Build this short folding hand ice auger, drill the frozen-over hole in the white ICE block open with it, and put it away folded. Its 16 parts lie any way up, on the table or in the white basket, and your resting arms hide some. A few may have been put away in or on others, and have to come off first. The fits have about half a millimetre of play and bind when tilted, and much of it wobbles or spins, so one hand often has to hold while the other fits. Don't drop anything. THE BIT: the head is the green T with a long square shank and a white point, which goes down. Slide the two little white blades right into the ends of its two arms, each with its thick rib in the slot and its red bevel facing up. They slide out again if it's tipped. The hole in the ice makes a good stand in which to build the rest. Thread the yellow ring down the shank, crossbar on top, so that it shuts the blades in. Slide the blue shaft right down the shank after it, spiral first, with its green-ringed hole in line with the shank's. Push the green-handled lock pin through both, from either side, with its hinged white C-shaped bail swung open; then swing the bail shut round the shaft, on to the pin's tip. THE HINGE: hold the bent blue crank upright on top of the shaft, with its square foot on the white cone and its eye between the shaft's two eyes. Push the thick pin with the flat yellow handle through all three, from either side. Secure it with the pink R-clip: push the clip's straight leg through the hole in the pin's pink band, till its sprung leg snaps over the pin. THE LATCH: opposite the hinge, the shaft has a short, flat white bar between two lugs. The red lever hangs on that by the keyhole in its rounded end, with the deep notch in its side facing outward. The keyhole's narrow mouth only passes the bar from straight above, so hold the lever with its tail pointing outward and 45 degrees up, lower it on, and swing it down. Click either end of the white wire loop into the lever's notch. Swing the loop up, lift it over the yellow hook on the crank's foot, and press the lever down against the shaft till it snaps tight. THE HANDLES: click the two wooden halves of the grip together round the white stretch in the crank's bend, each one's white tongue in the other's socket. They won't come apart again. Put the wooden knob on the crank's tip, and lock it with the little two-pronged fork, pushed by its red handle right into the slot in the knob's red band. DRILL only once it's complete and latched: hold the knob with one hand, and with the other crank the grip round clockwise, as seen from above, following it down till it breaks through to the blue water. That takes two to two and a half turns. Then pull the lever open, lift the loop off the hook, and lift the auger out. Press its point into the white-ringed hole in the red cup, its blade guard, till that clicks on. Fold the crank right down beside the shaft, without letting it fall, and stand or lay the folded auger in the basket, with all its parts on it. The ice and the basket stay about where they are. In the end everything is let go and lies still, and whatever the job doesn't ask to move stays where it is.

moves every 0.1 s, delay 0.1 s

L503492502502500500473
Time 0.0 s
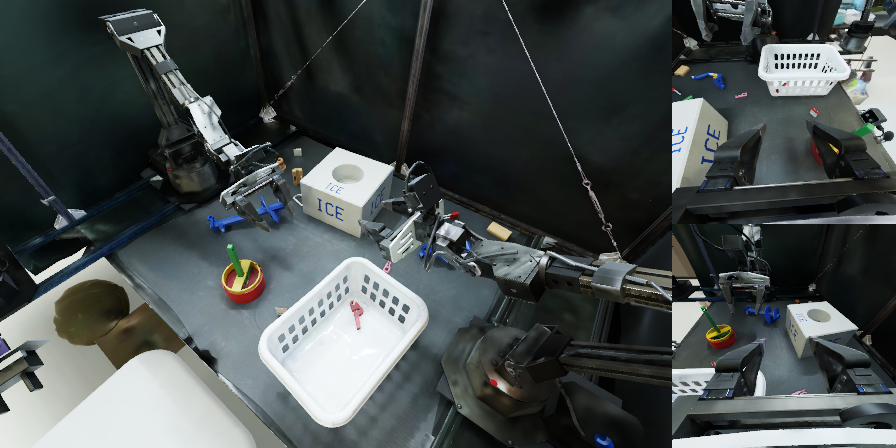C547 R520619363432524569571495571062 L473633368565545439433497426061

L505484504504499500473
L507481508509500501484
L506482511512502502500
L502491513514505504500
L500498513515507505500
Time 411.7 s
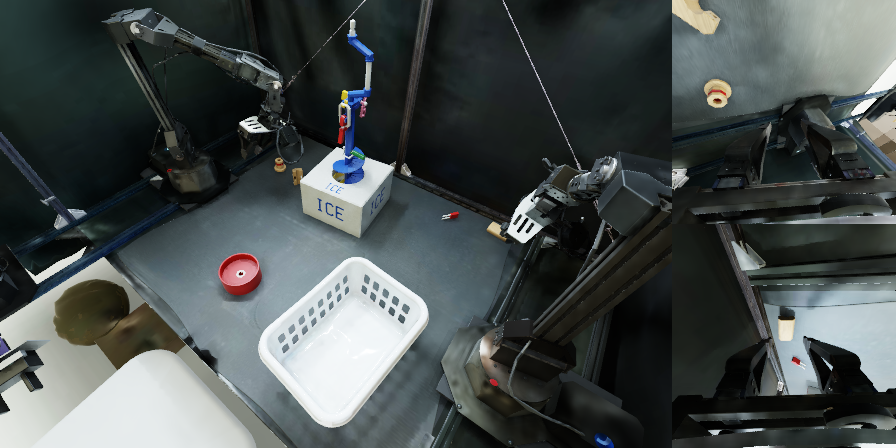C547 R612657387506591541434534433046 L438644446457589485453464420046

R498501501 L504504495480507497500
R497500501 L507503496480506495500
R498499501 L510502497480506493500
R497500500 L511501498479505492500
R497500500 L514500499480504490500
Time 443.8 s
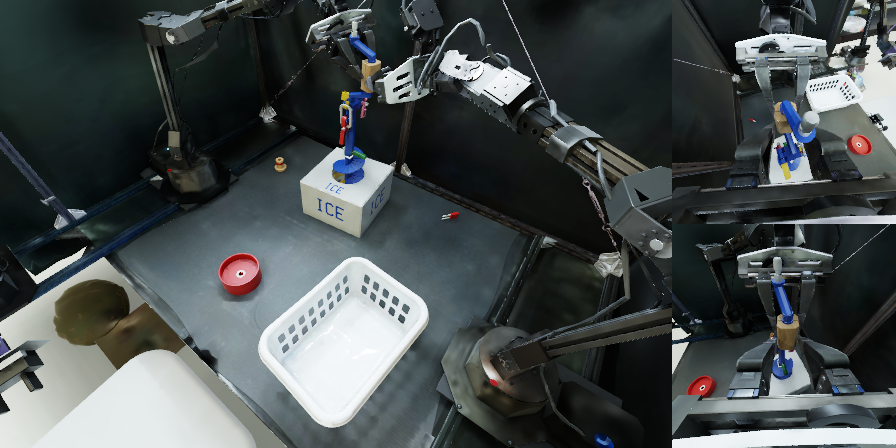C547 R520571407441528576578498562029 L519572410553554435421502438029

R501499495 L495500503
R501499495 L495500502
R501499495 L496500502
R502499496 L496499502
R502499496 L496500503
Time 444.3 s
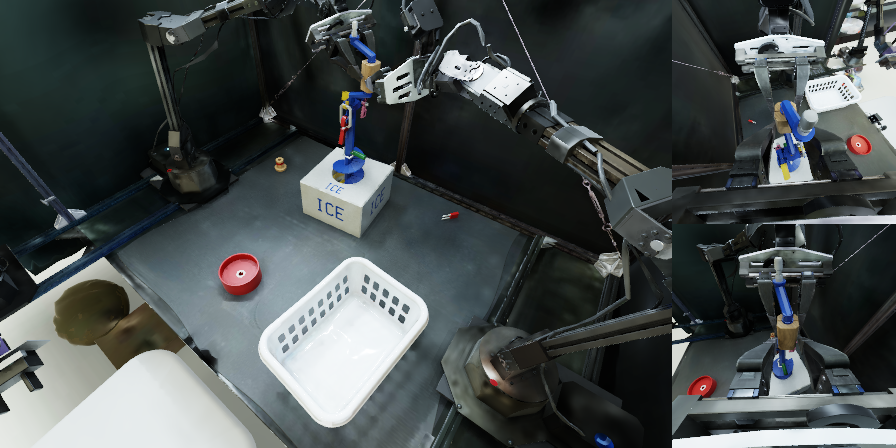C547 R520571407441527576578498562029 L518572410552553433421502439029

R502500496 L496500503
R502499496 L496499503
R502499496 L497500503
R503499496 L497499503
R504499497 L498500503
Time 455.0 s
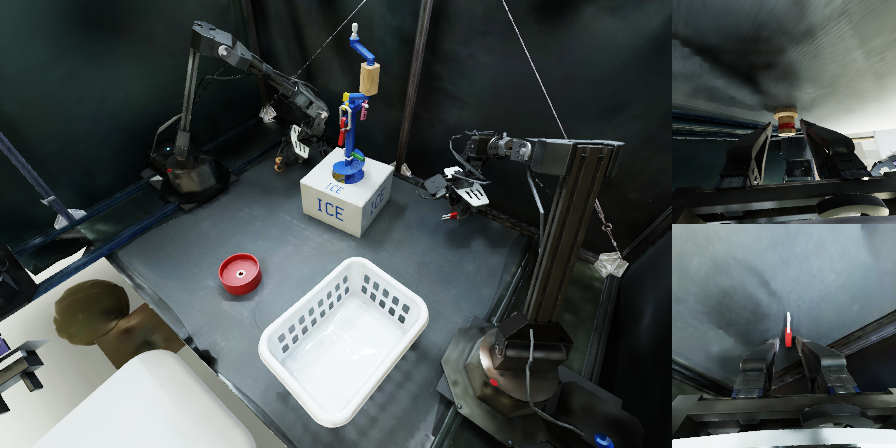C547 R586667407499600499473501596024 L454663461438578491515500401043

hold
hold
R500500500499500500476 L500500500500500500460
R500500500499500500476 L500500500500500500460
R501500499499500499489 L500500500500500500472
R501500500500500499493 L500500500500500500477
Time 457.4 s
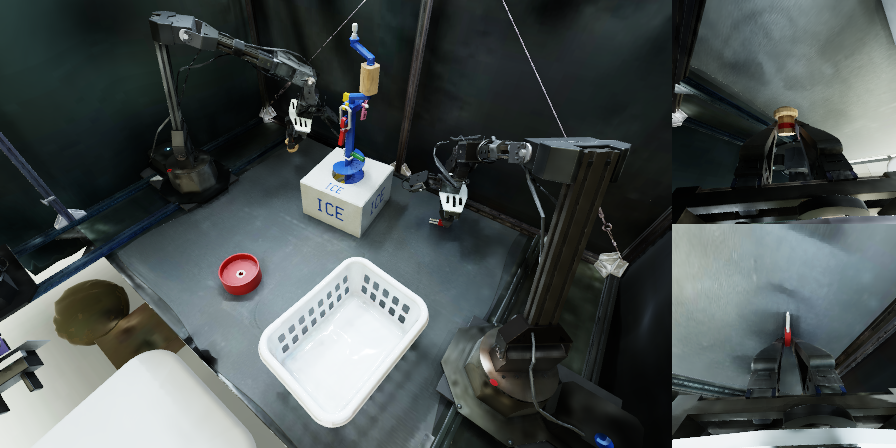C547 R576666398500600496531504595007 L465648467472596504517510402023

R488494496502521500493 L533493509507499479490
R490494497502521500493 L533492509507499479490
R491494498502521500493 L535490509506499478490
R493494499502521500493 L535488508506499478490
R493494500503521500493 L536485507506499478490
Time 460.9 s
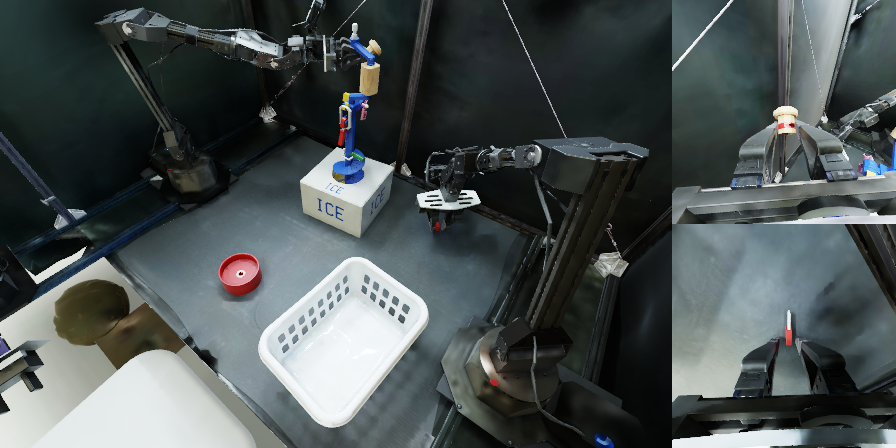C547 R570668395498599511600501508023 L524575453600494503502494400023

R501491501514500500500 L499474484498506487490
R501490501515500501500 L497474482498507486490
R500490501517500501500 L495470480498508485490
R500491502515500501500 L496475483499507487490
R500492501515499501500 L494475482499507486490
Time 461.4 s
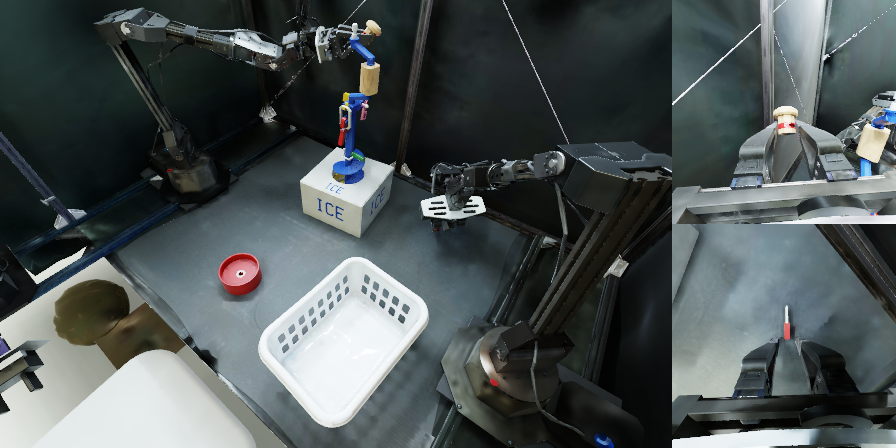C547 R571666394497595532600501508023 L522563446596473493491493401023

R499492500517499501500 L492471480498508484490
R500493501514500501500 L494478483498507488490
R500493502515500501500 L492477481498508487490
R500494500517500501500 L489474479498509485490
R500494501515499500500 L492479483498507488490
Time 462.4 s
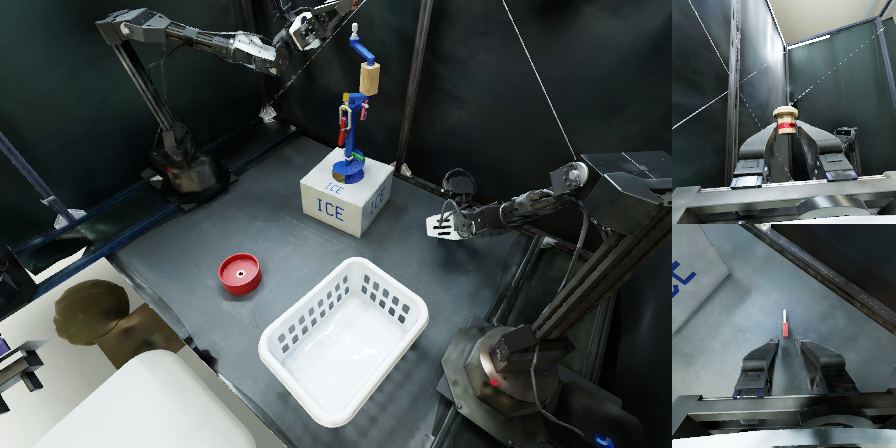C547 R571663393495571570600501507023 L511542429574438475467499406023

R499499498512500500500 L497488480498508489490
R499499499506500500500 L503495481498506491490
L507499481498504493490
R498502499 L508500480499504493490
R498502499 L508501482499503494490
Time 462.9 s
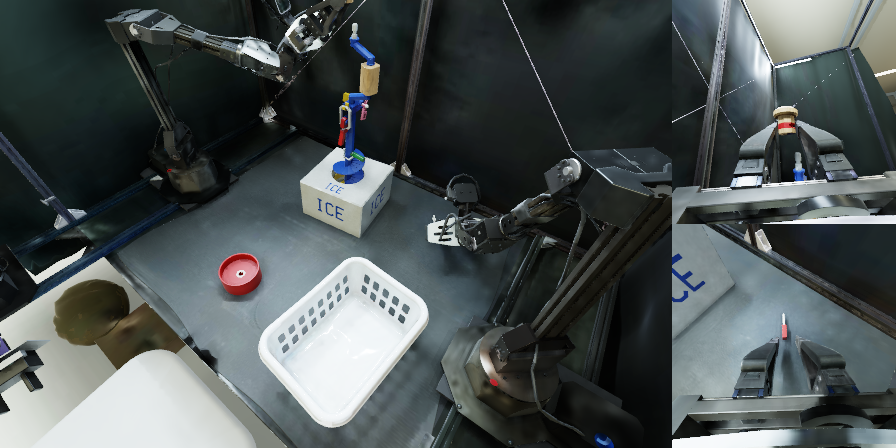C547 R572662393495562579600500506023 L509538419561427469458503409023

R498501499 L508501491499502496490
R498501499 L508505495
L509508497
L509509496
L509510495
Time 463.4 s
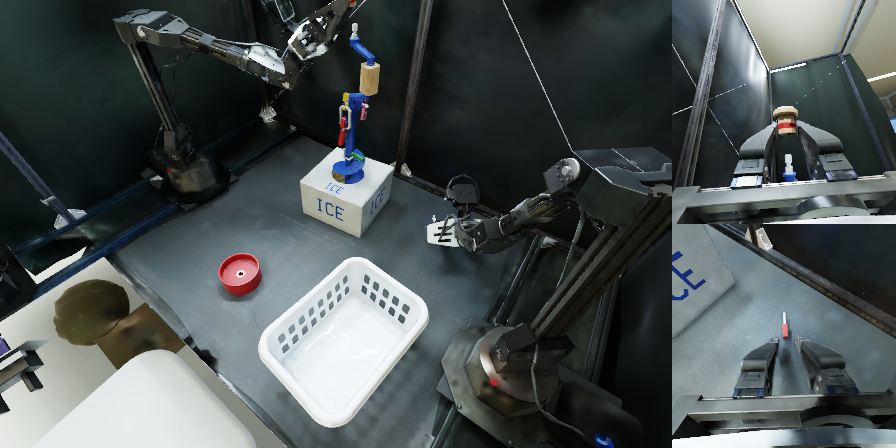C547 R571662393494562578600500507023 L510538415557424468456505410023

L509511496
L509511496
L509509498
L508508498
L507506500
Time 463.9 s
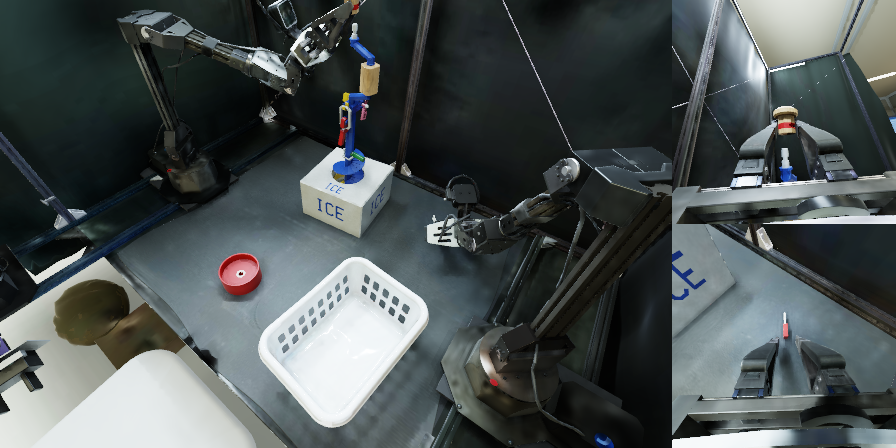C547 R571662393494562578600500507023 L511541413556424468456505410023

L506505500
L506504500
L505503500
L502500500
hold
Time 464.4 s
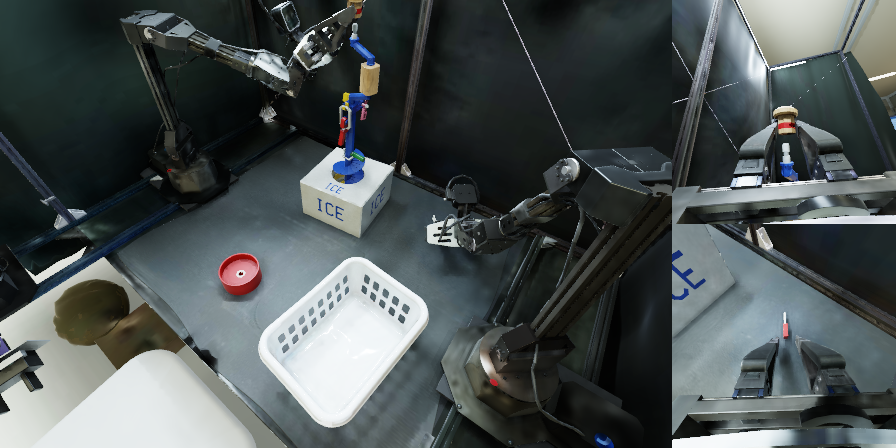C547 R571662393494562578600500507023 L513542413557424468456504410023

hold
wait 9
R498503503500498501500
R497506505500497501500
R499506508
R501503510
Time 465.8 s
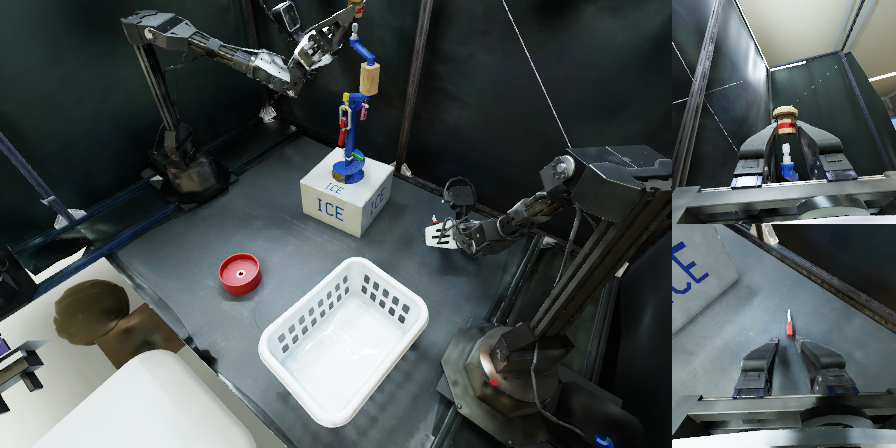C547 R570664393491563577599501511023 L513542413557424468456504410023

R502500512
R502500512
R502501512
R502501511
R503499510
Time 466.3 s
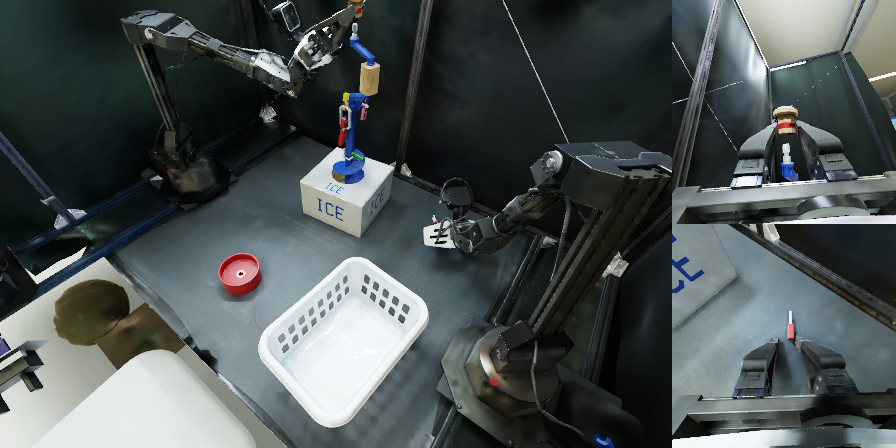C547 R569666395491563578599501511023 L513542413557424468456504410023

R503499507
R503499505
R503499504
R503499504
R503499504
R502499503
R502499502
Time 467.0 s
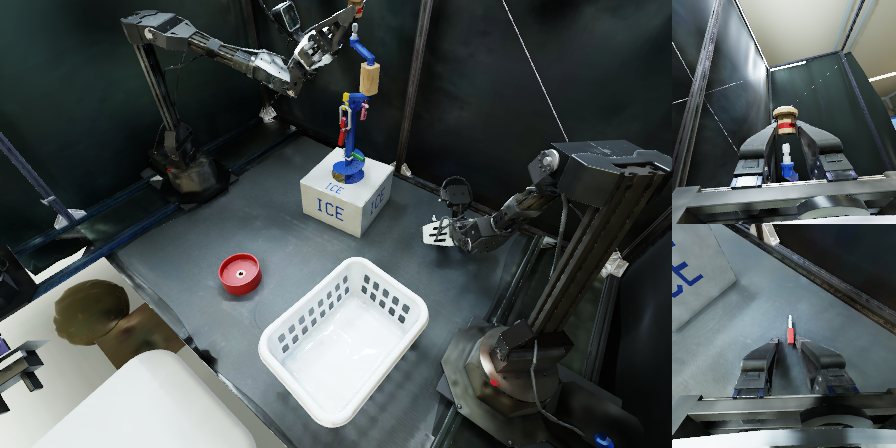C547 R569666397491562578599501511023 L513542413557424468456504410023

R502499502
hold
hold
hold
hold
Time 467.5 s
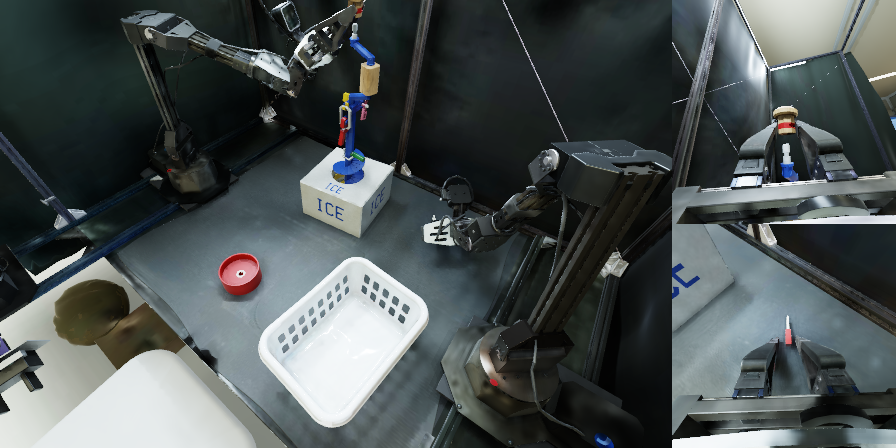C547 R570666397491562578599501510023 L513542413557424468456504410023

R499500500
R499502500
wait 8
R500501499
hold
R500500499500500500476
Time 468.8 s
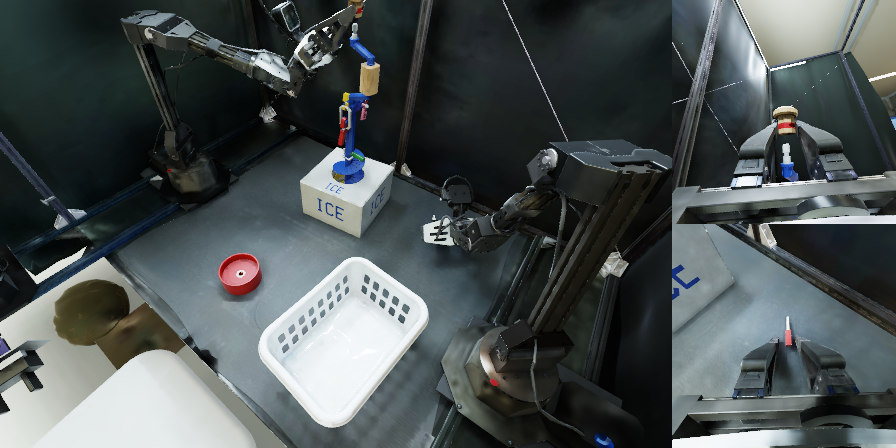C547 R570666398491561579599501510023 L513542413557424468456504410023

R500500499500500500476
R500501499500500500490
R500501499500500500493
R500500499500500500493
R501501498499500500493
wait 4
R500491499
R500481500
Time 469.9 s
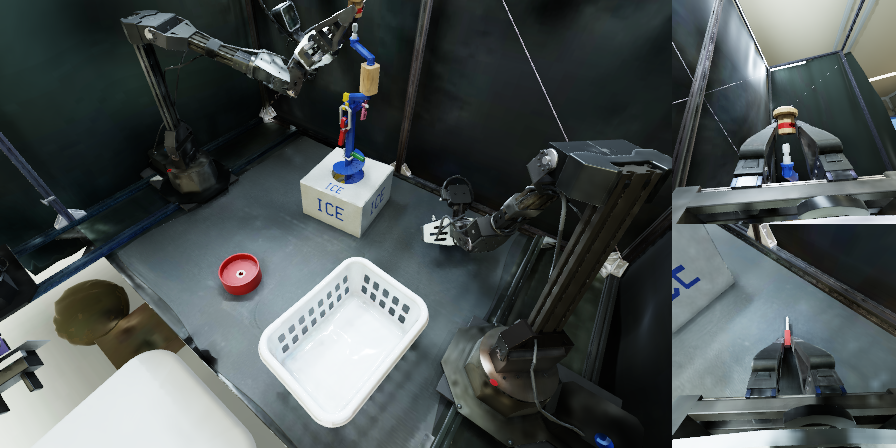C547 R570666397491562578599501510007 L513542413557424468456504410023

R498470498503499500493
R496462497507497500493
R488452493511493498493
R482446491513489495493
R475447491513485492493
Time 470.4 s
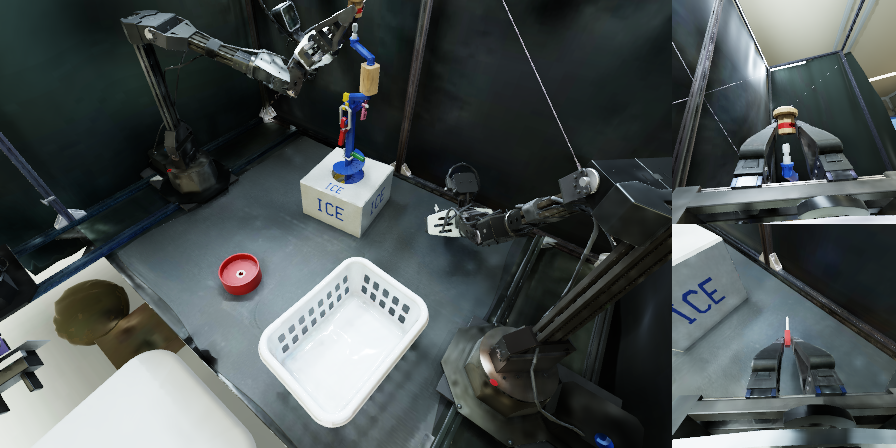C547 R568652395488556582599499515007 L513542413557424468456504410023

R471451492512483490493
R470456493511482488493
R471459495511482487493
R473460497511483486493
R474459500511484486493
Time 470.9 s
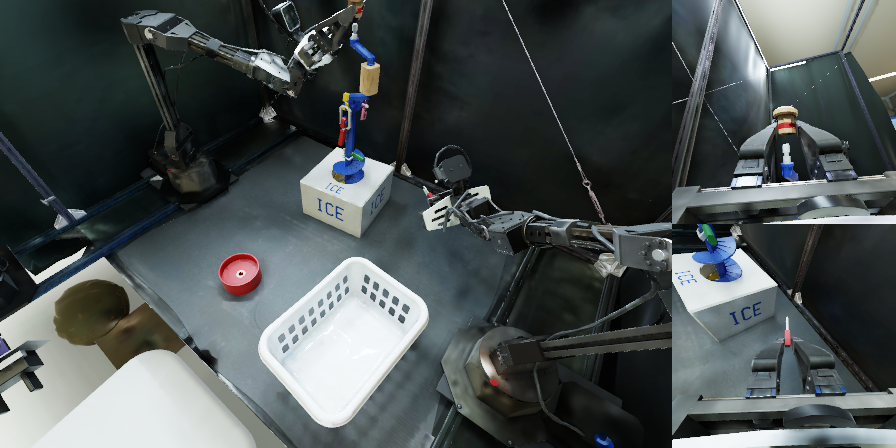C547 R557634391476547585591480537007 L513542413557424468456504410023

R474458502512485486493
R475457502512486485493
R477457503512487484493
R478455504513488484493
R480454505513489484493
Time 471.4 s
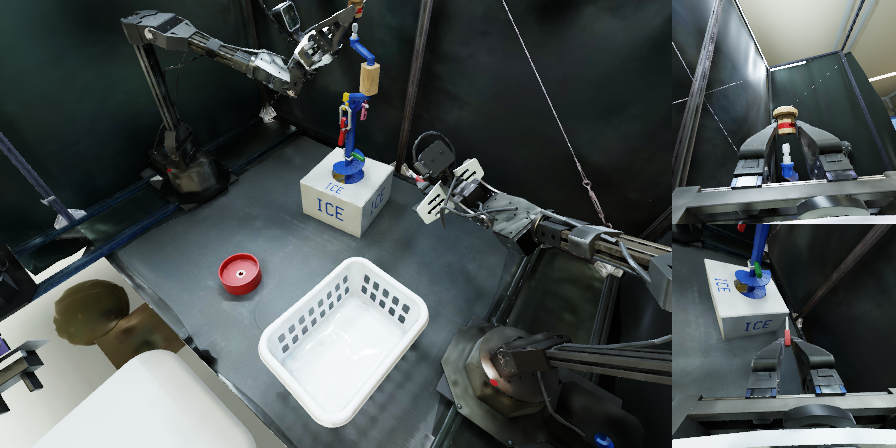C547 R548619390468541585573454550007 L513542413557424468456504410023

R481454505514490483493
R482452505514491483493
R483450506515492484493
R484448507515493484493
R484446507516494484493
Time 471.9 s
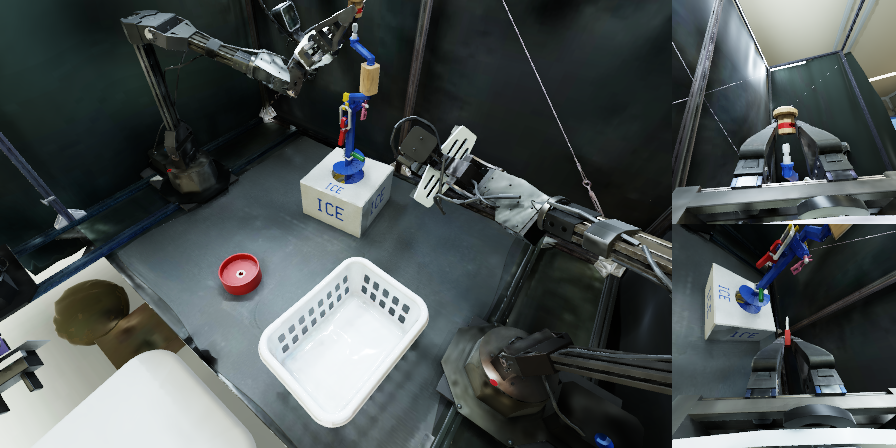C547 R542603391467534588550427547007 L513542413557424468456504410023

R485444507517496485493
R485442508517497485493
R485439509518498485493
R485439509518499485493
R484437510519500486493
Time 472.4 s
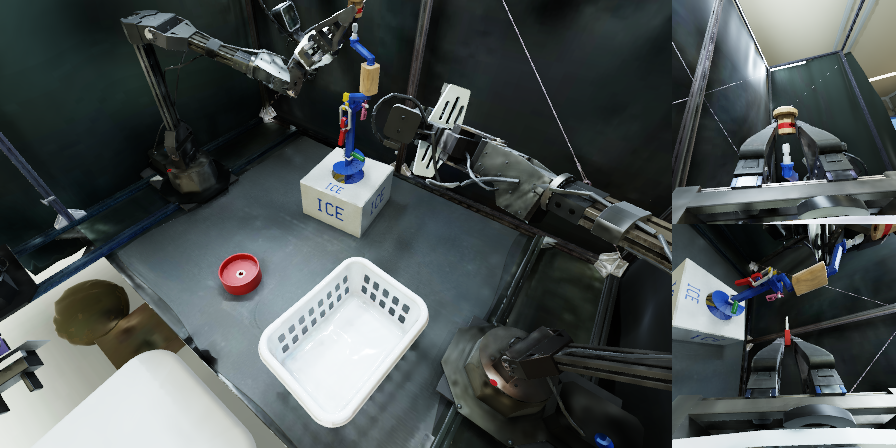C547 R538582394470521593527408530007 L513542413557424468456504410023

R482436510519501487493
R478436512519502488493
R476437514518502488493
R478454513513501491493
R483470510509501495493
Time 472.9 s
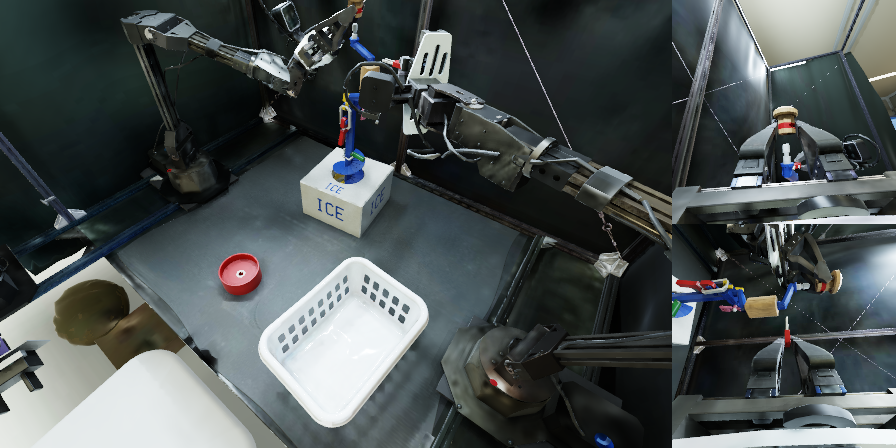C547 R530560399475504597506400505007 L513542413557424468456504410023

R486480508506500497493
R489484506504500499493
R490484504504500500493
R490485504504500499493
R490485503504499500493
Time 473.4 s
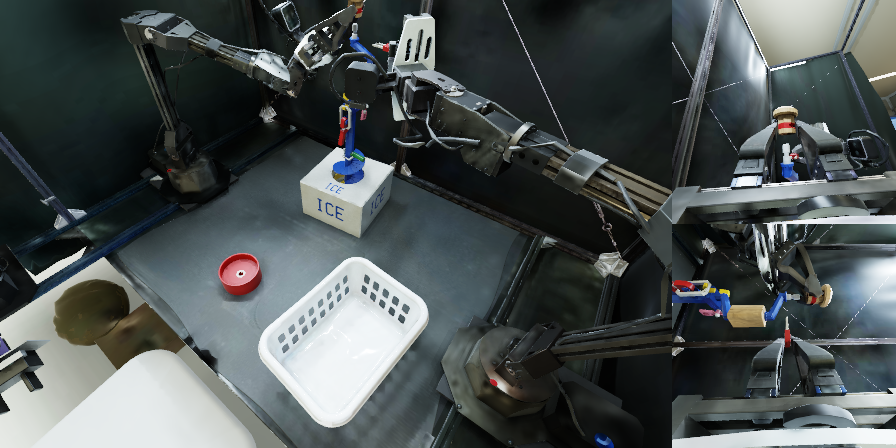C547 R527556403476500597500400500007 L513542413557424468456504410023

R490485504503499500493
R492486502
R494487500
R495489498
R496488498
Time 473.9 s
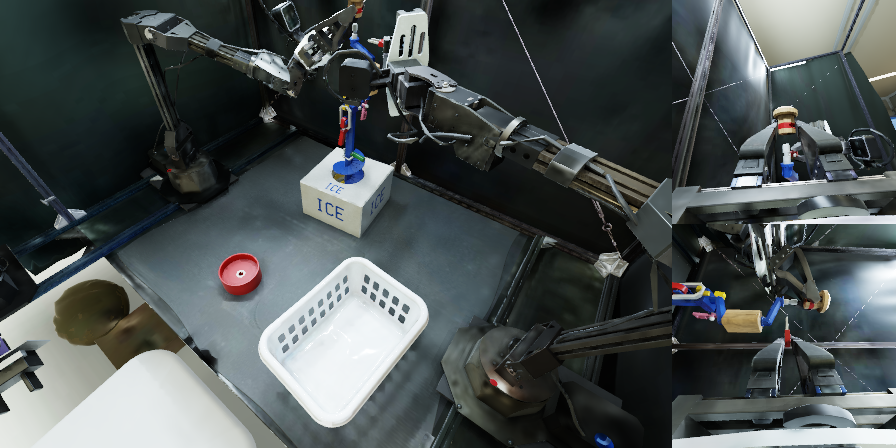C547 R525555404477499597498400498007 L513542413557424468456504410023

R496488498
R496489499
R497492499
R498495499
hold
hold
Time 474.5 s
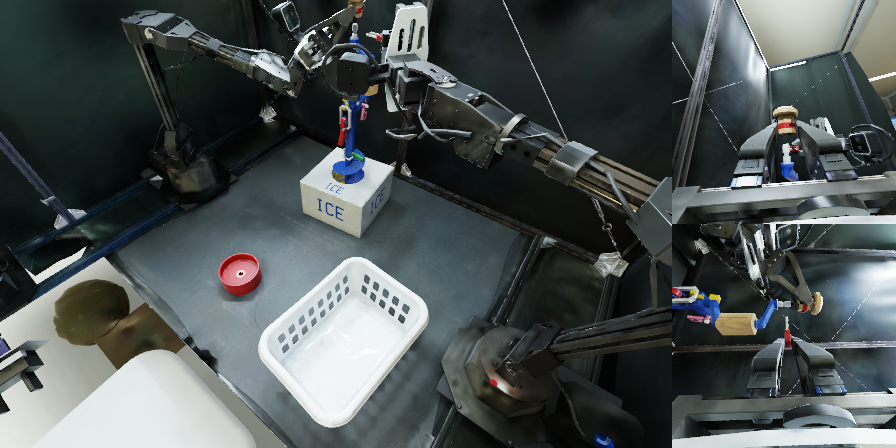C547 R524552404476497597499400497007 L513542413557424468456504410023

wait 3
L501504501
L501506502
L501508503
L501509503
L502508503
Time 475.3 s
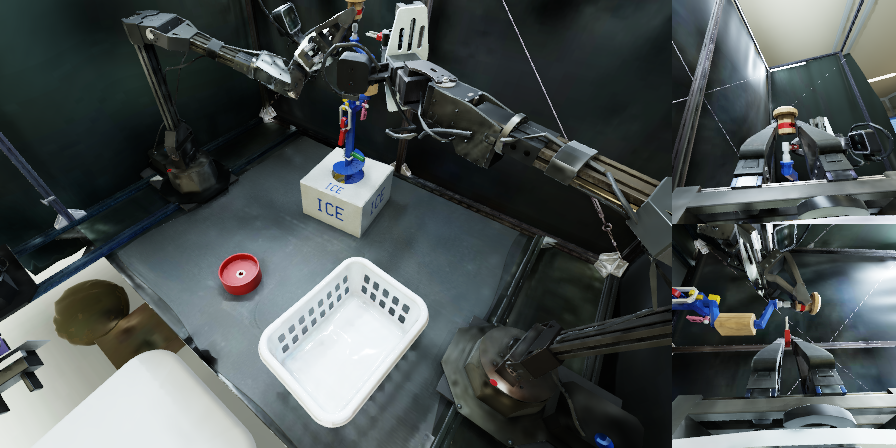C547 R523552404476497597499400497007 L513543413556423468455504411023

L502506503
L501504503
L501504503
L501504503
L501503503
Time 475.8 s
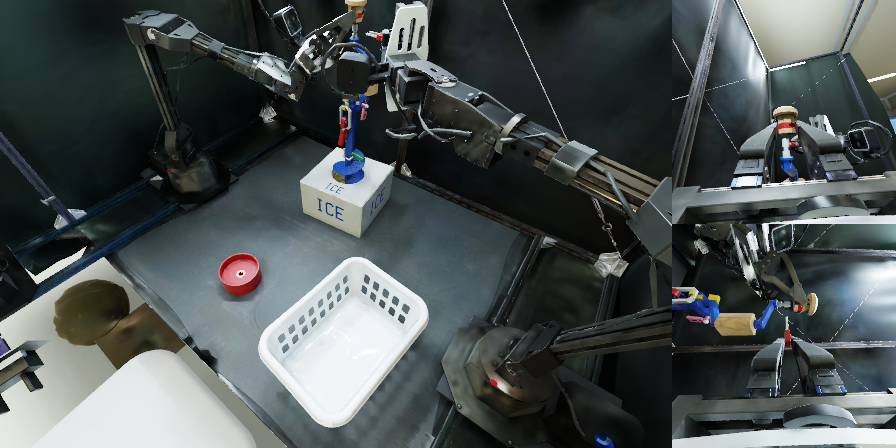C547 R523552404476497597499400497007 L513544413556423468455504411023

L500502502
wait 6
L499499501
hold
L499499500
L499500500
L499500500
L499501500
L499501500
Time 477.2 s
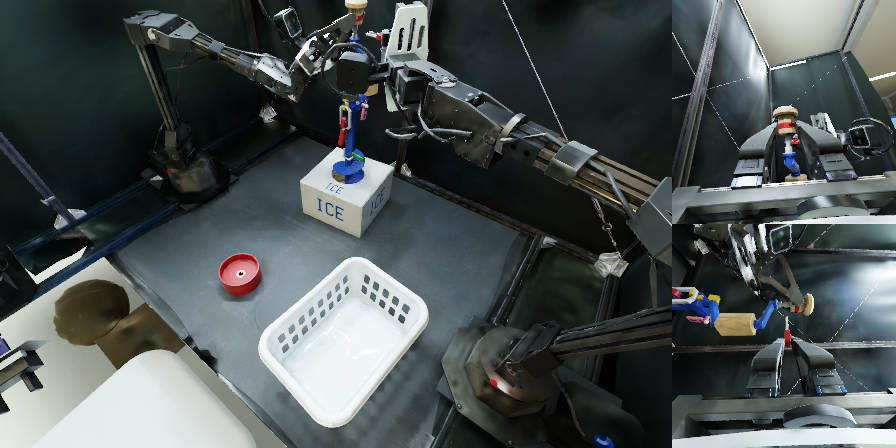C547 R523552404476497597499400497007 L513545414557424468456504410023

L500502500
L500503500
L501503500
L501504500
L502504500
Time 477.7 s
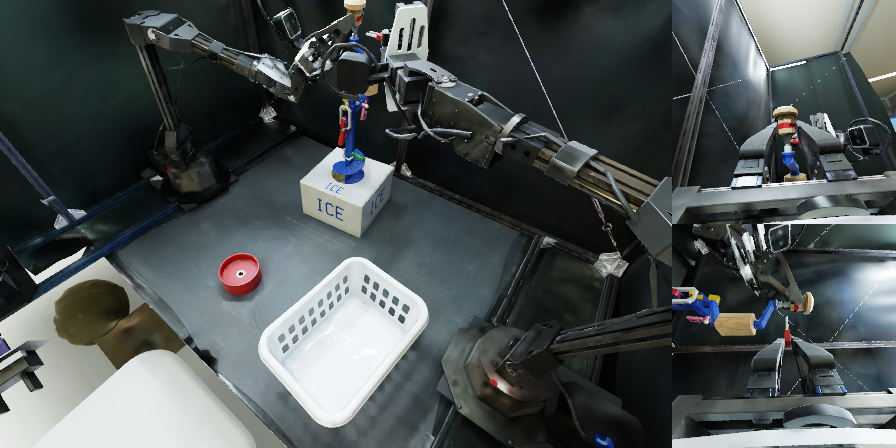C547 R523552404476497597499400497007 L513545414556424468456504411023

L502504500
L502504500
L503503500
L503503500
L503503500
L502502500
L501502500
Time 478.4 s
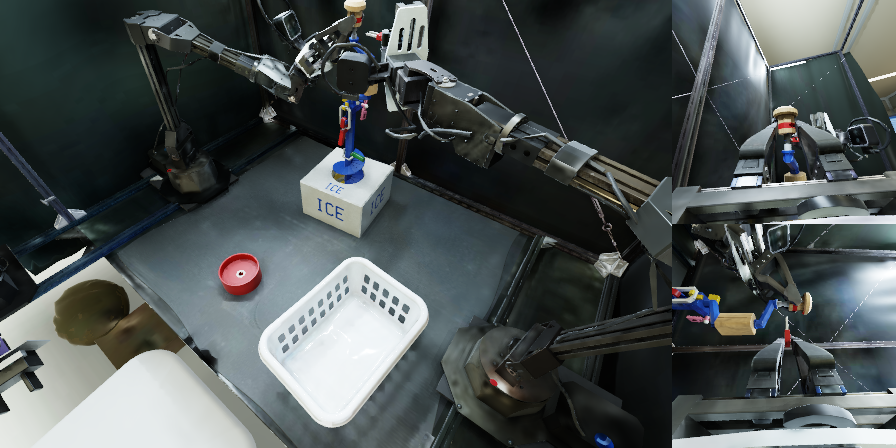C547 R523552404476497597499400497007 L513546414556424468455504411023

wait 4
L500502500
hold
L500502501
hold
hold
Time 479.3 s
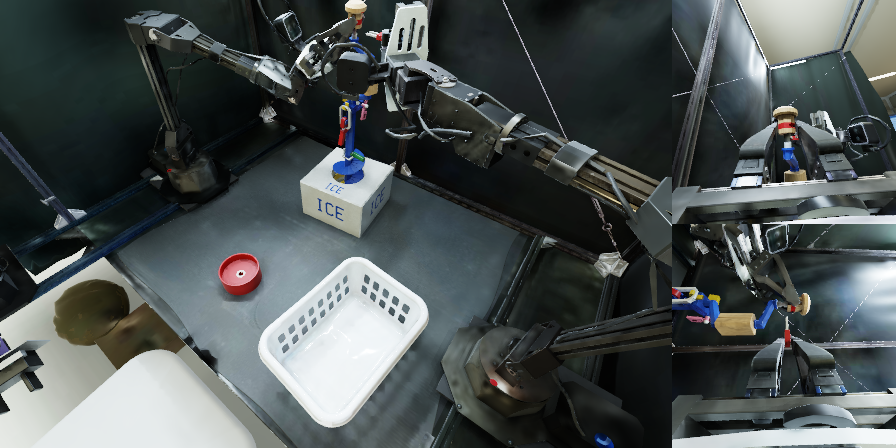C547 R523552404476497597499400497007 L513547414557424468456504410023

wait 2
L500501500
L500502500
L500504500
L500505500
L500506500
L500507500
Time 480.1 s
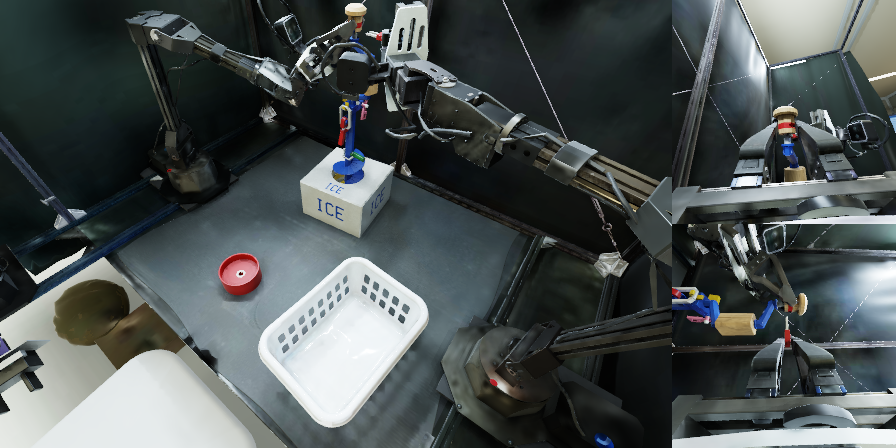C547 R523552404476497597499400497007 L513548415556424468455504411023

L500507500
L500507500
L500506501
L500506501
L499506501
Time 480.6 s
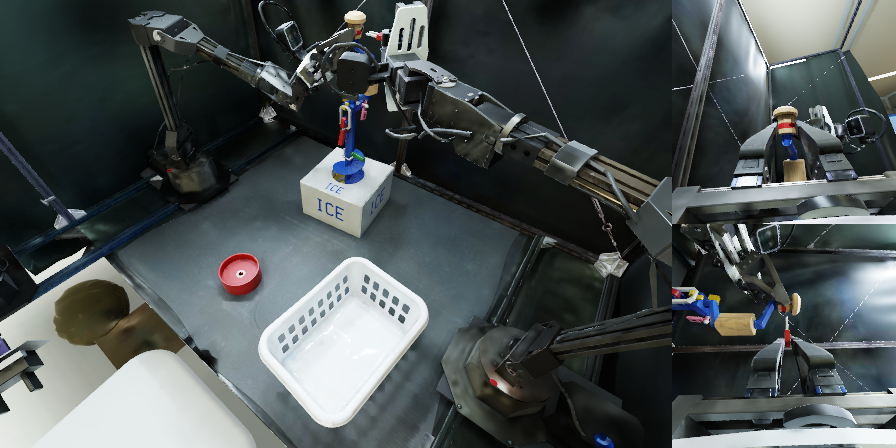C547 R523552404476497597499400497007 L513551415556424468455504411023

L500507500
L501506500
L502506500
L503506500
L500500500500500500490
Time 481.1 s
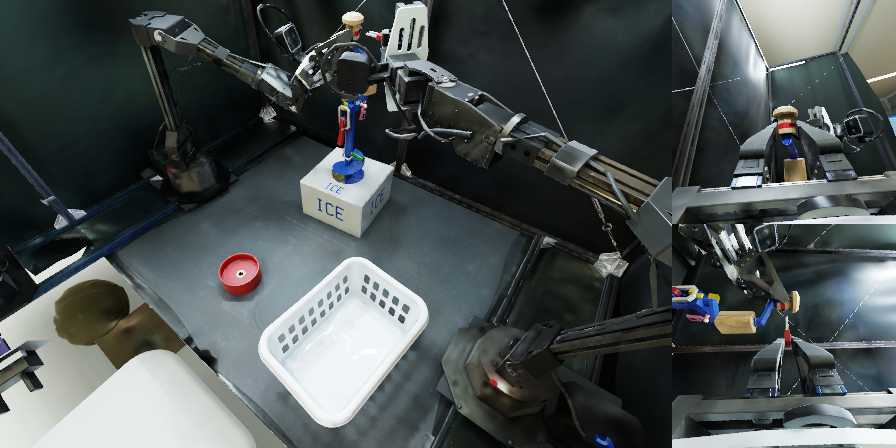C547 R523552404476497597499400497007 L512551415555423468455505411023

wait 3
L501500500500500500531
L501500500500500500531
L501500500500500500525
L500500500500500500507
hold
hold
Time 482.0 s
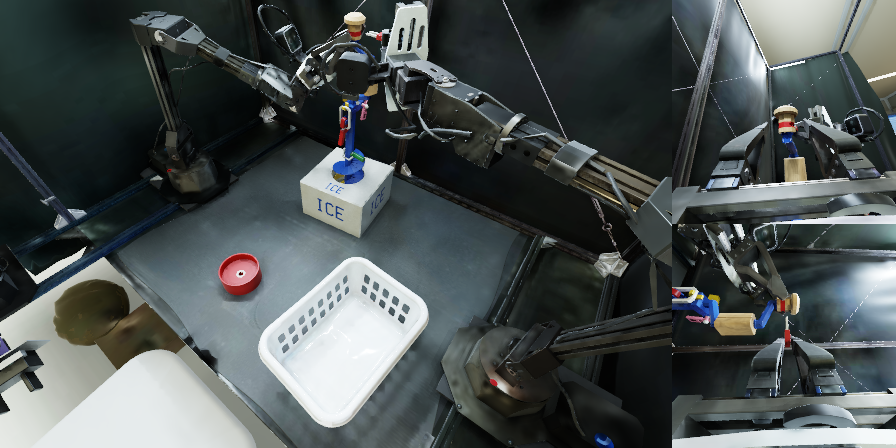C547 R523552404476497597499400497007 L512552415555423468455505411053

hold
L500499500503499508500
L500498500506497515500
L498494500507496518500
L496493500506496518500
L497496500506496518500
L497495499506495517500
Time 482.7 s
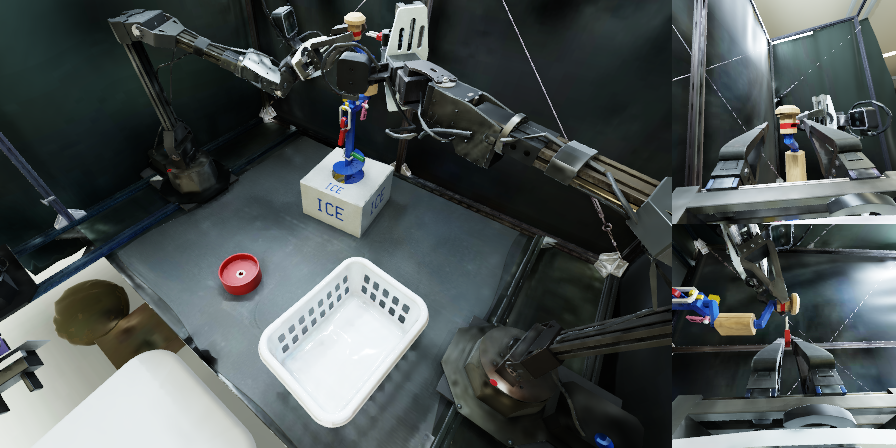C547 R523552404476497597499400497007 L513552415573441466460503409054

L497495498506495517500
L497495497505496517500
L496491496505496515500
L496490495505496514500
L496489496504495514500
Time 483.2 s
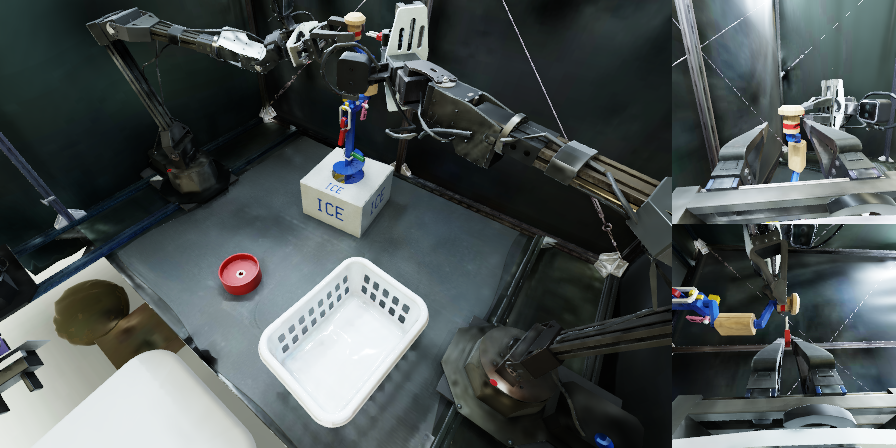C547 R523552404476497597499400497007 L514553416589468469468501405054

L496489496504495514500
L496489495503495514500
L496488496503494513500
L496489496503494514500
L496488496503493514500
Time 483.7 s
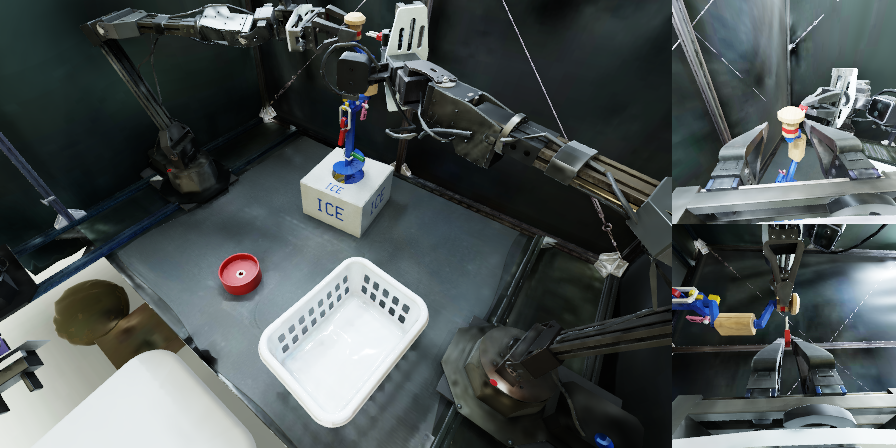C547 R523552404476497597499400497007 L514553416597493477477500403054

L496488496503493513500
L497489496503493513500
L499492496502492514500
L499494496502492514500
L499494495501491514500
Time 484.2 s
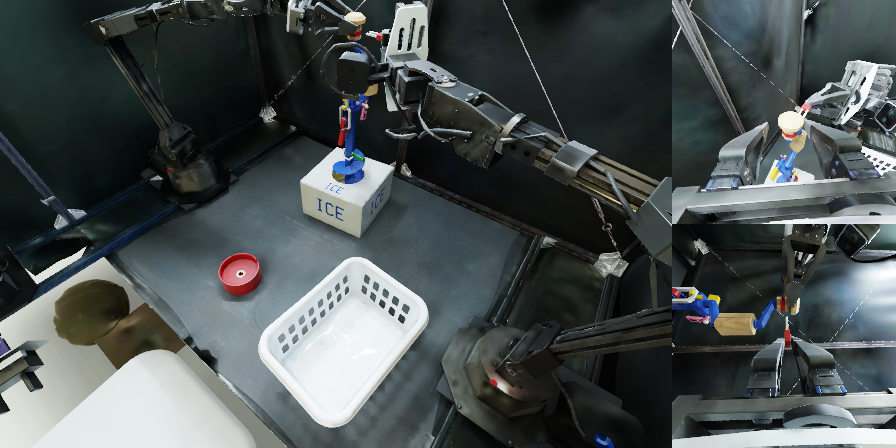C547 R523552404476497597499400497007 L512550417598516491490501400054

L499494496501490514500
L499494496500490514500
L499494497500489514500
L499495497500493508500
L499495496500497503500
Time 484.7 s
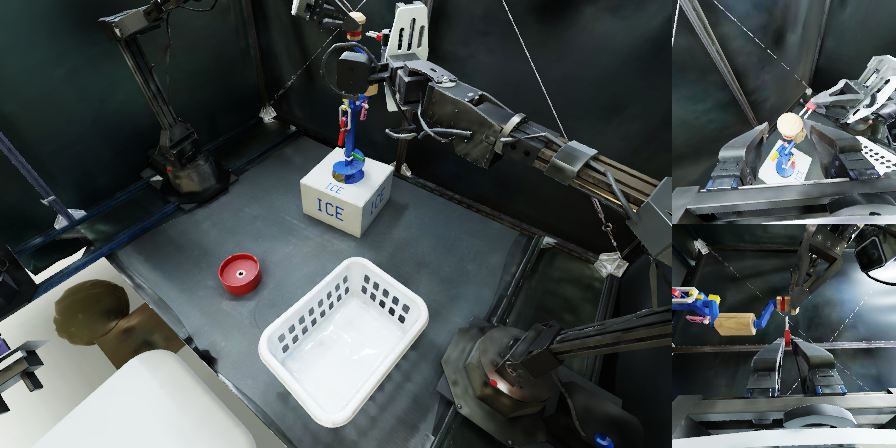C547 R523552404476497597499400497007 L512550417593537505505502400054

L499495497
L500495497
L500495496
L500495496
L499495497
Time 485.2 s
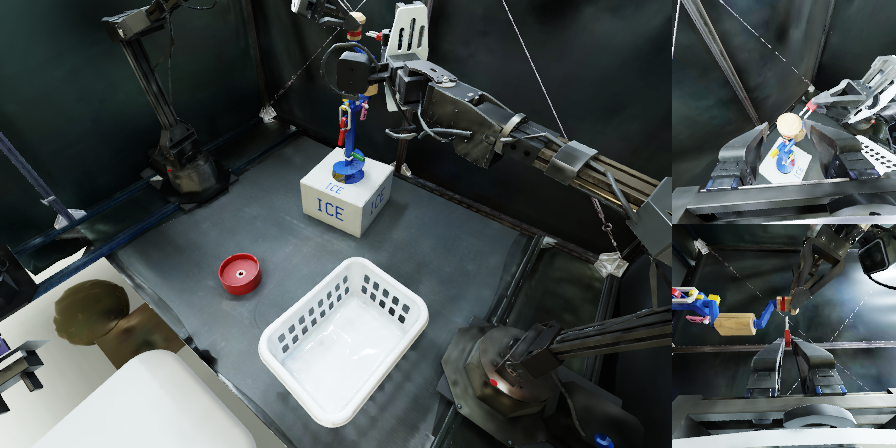C547 R523552404476497597499400497007 L512549416591540508508502400054

L500497498
hold
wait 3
L500501499
L500502498
L500502499500500500460
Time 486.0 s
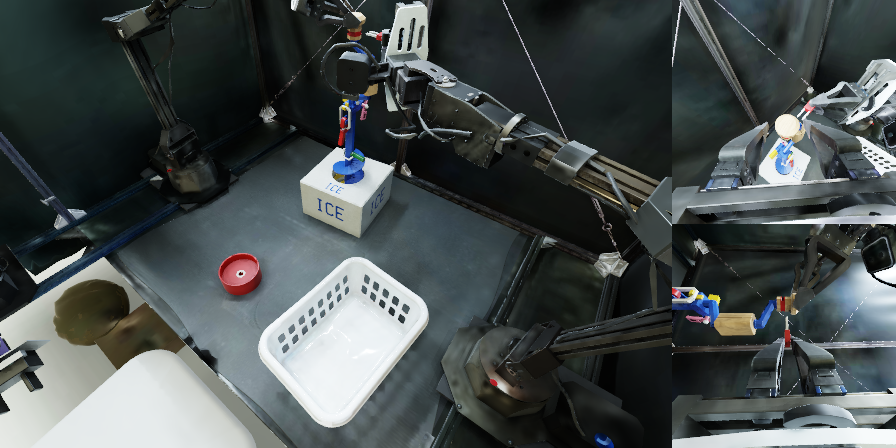C547 R523552404476497597499400497007 L512548415592539508508502400054

L500502499500500500460
L500502499500500500460
L500503500500500500464
L500503500500500500464
L501503500500500501464
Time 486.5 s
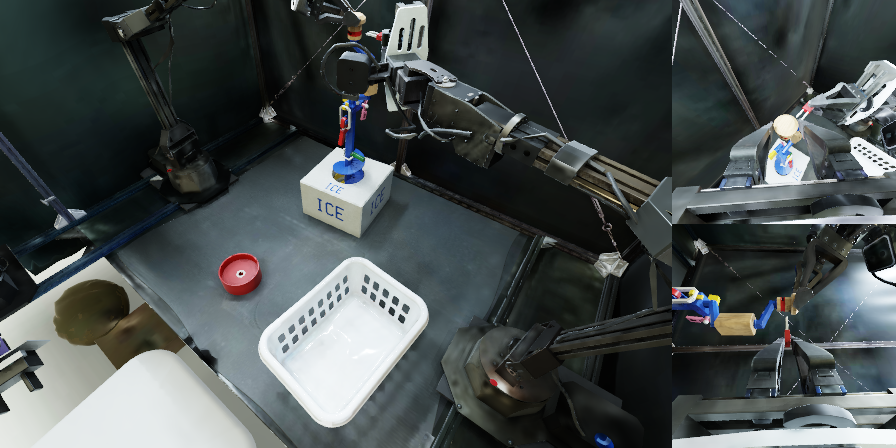C547 R523552404476497597499400497007 L512548415592538508508501400037

L500503500500508501490
L500503499500516502490
L500503500499521502490
L500503500498522502490
R499501501 L500503499497522502490
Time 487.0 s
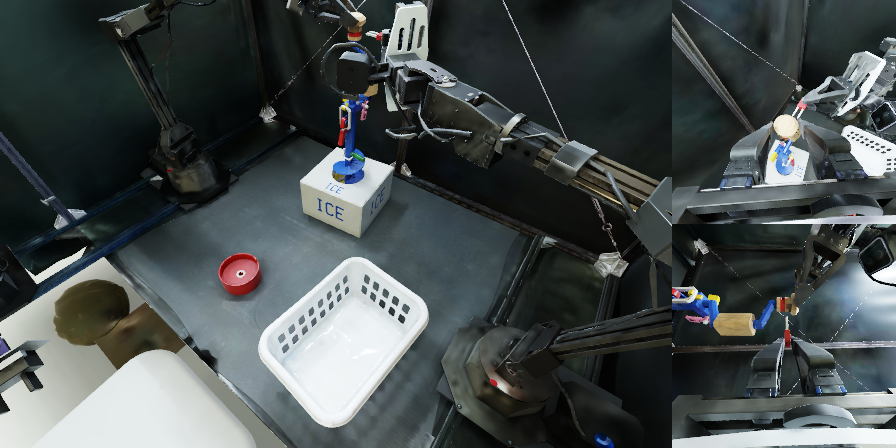C547 R523552404476497597499400497007 L512548414591540490487504401037

R498501502 L500503499497522502490
R497502504 L500503498497522502490
R498501504 L500503498497522503490
R498500504501500502493 L501503498497522503490
R498499504 L501503499498523503490
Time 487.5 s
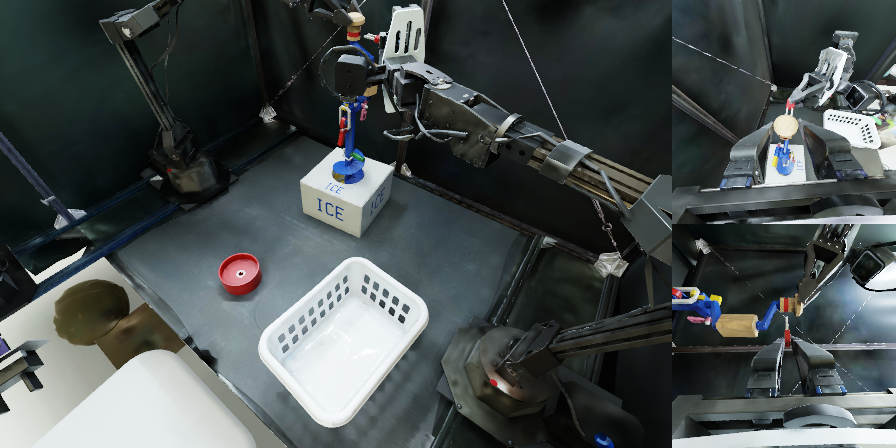C547 R523553405476497597499400497007 L512548414581541458454502411037

R498500505 L500502498498523503490
R498500504 L500502498498523503490
R499499504 L500503498498523503490
R499499505 L499503499499524503490
R500499503 L499503499499516502490
